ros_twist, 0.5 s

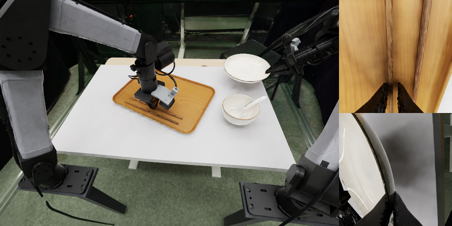R 446 -363 77, 19 68 -71, -19 -69 -70, 7. L 294 80 17, -1 0 -100, -92 40 1, 14. Camera -98 -54 465, 62 11 -78, 11 -99 -6

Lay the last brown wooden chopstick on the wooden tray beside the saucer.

right_twist: {linear: {x: 0.001, y: 0.000, z: 0.001}, angular: {x: 0.01, y: -0.01, z: -0.01}}
right_gripper: {position: 0.000}
left_twist: {linear: {x: -0.012, y: 0.096, z: 0.129}, angular: {x: -0.13, y: -0.10, z: 0.75}}
left_gripper: {position: 0.025}
